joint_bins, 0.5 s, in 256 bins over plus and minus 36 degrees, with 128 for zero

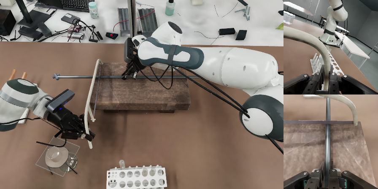R joints 26 49 15 -73 27 139 -76, 616 39 149, -1 57 -82, 100 2 0, 14. L joints 6 14 -28 -141 -73 103 126, 284 148 202, -48 -85 -21, -83 37 42, 12. Camera -11 -29 932, 55 -2 -83, 1 -100 2

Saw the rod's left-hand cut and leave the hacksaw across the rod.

128 128 128 128 128 128 128 0 130 173 139 190 156 124 100 0
